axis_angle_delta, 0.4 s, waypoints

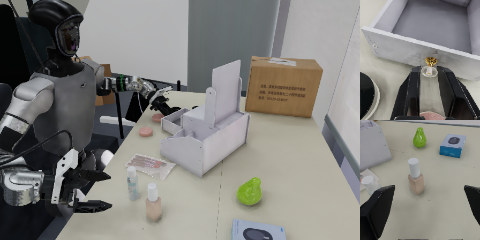R 283 -288 144, 81 50 -31, 50 -86 -7, 80. L 247 294 35, 79 -32 -52, -28 -95 16, 18. Camera 561 -673 566, -24 85 -48, 96 27 0

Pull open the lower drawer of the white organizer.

left position: -1.6 1.2 0.0; rotation: -0.58 0.33 0.74 2.3; gripper: 3.1
